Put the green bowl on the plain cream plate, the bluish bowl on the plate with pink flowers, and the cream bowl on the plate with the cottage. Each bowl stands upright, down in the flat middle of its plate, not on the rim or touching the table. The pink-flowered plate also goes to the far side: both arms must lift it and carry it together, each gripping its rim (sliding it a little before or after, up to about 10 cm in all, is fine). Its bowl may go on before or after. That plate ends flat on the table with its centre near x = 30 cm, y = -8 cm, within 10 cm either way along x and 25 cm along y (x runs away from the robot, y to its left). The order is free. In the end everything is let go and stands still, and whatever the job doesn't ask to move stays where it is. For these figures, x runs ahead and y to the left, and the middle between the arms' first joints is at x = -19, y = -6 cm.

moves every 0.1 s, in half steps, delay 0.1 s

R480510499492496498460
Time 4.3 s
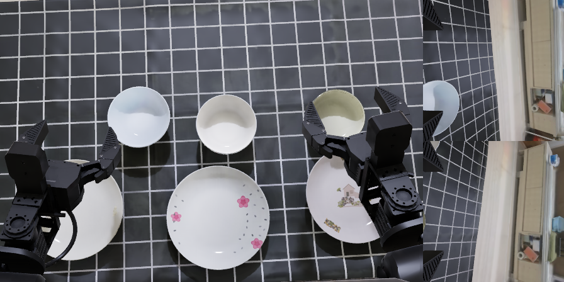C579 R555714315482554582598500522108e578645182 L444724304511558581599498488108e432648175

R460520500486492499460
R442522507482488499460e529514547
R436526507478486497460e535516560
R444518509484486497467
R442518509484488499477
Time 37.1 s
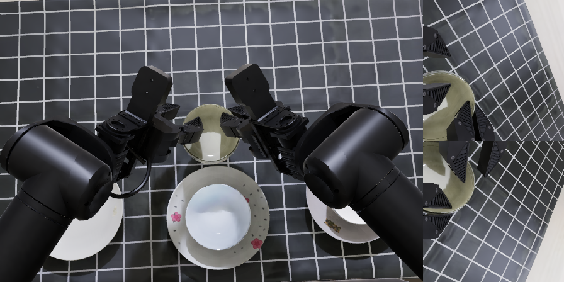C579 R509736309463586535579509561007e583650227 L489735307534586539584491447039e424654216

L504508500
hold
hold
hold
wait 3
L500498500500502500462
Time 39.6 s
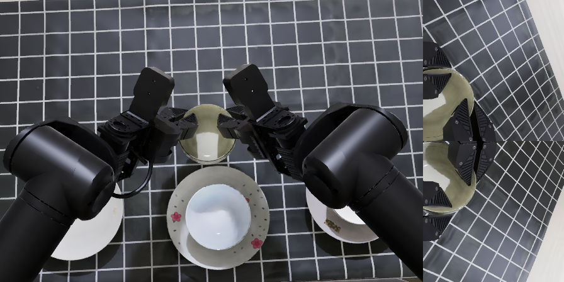C579 R508736308463586534578510561018e583650227 L489736307534586539584490447007e424654217

R500502500500500500508 L506498500
R498502496 L508496500
R496500496 L508496500
R496500496 L508496500
R496500498 L506496500
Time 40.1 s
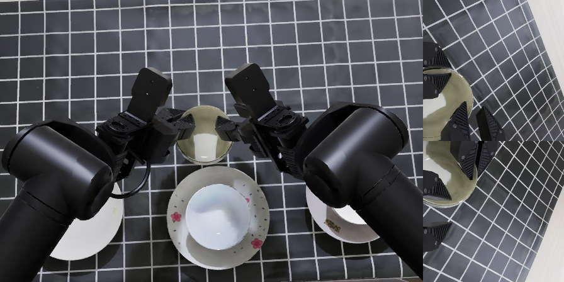C579 R509736309463586535579509561033e583650227 L489737307534586538584491447007e424654217

L504498500
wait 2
R502470500 L502502500
R504440502 L502504500
R505452510 L500504500
R513456509 L473500485500496502494
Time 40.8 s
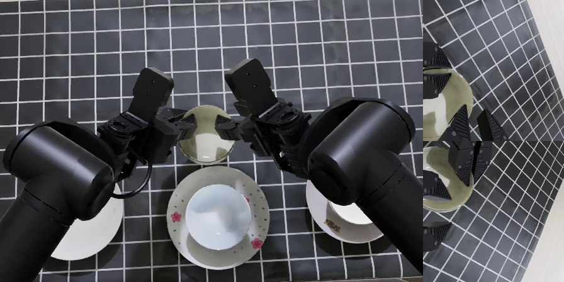C579 R509729309463586535579509561033e584650227 L490737307534586538584490447007e423654215

R522448505 L446496473500492502494
R529454510 L430498464500490502494
R530476508 L430498466500488500494
R532488502 L432498466500490500494
R522492501 L451500477500494500494
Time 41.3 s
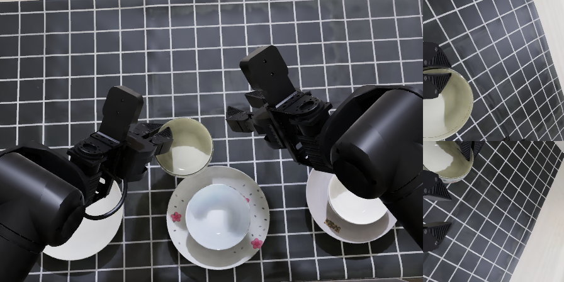C579 R515721310463586534579509561033e588649226 L475736299531586541588490454007e416651205

R510496501 L451498477500492500494
L444496471500490500494
L428500464500490502494
L451500477500494502494
L451500475500492502494
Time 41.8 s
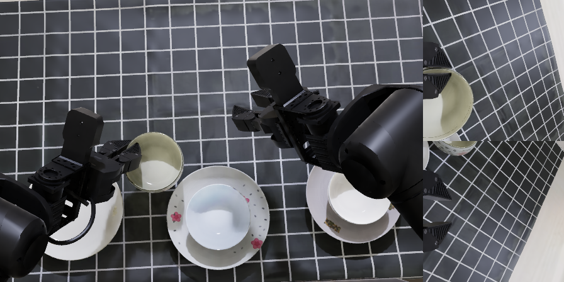C579 R516720310463586535579509561033e589648226 L462736292528586543591490460007e410647195

L444498471502490500494
L428502464500490502494
L451500475498494502494
L451500477500494502494
L442498471502492500494
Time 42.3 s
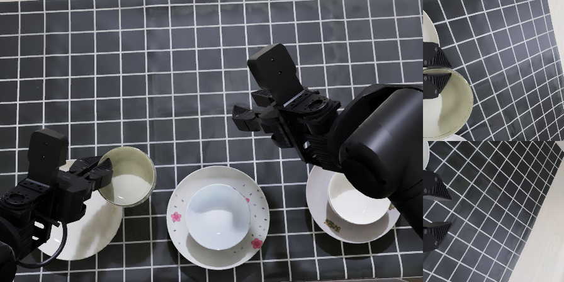C579 R516720310463586535579509561033e589648226 L451735285525586545594490466007e405641186

L428502460500490502494
L450500473498492500494
L453500475498492500494
L444500473500492502494
L438504467500492502494
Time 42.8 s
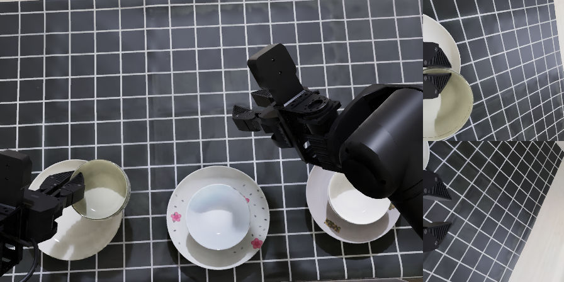C579 R516720310463586535579509561033e589648226 L438735278522586546596490473007e402636179

L448502473500494500494
L455504476500494502494
L463504482500494502494
L471506484
L475504487498496500494
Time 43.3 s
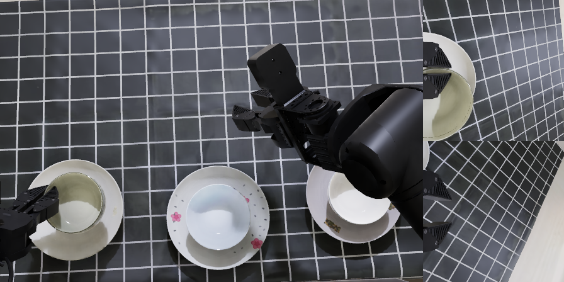C579 R516720310463586535579509561033e589648226 L428736273520586548597490477007e401631173

L477504489
L479504491
L482504493500498502494
L480502493
L482502493
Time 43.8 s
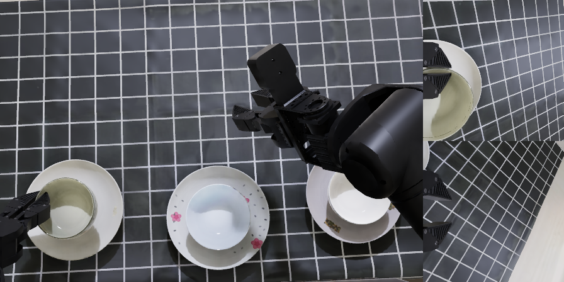C579 R516720310463586535579509561033e589648226 L425737270519586548597490480007e400630172

L486502495
L490502499
L492500500
L494500500
L494500500
L494500500
L496500500
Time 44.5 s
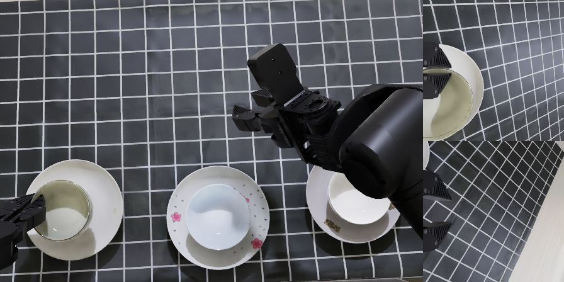C579 R516720310463586535579509561033e589648226 L423737269519586548597490480007e400629171

hold
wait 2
L500518500
L500532500
L504534500
L504518502
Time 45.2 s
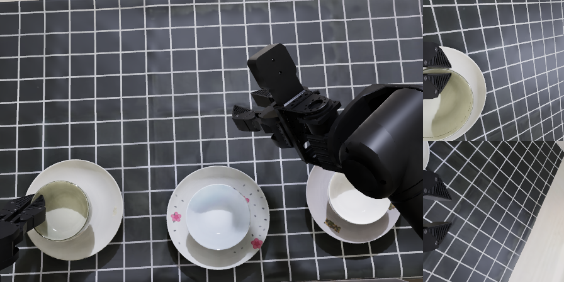C579 R516720310463586535579509561033e589648226 L422741269518586548597491480007e401630173

L504514502
L504516502
L506518500
L506516500
L504514500
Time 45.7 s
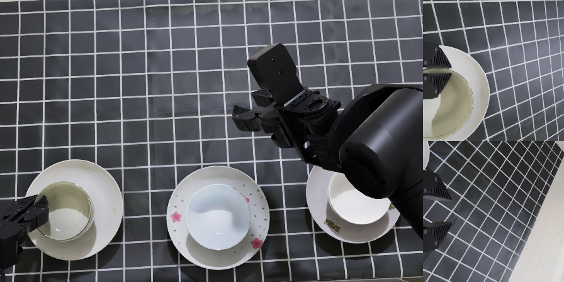C579 R516720310463586535579509561033e589648226 L422745270518586548598491480007e402633174

L504514500
L504512502
L506508502
L504502500
L504500500
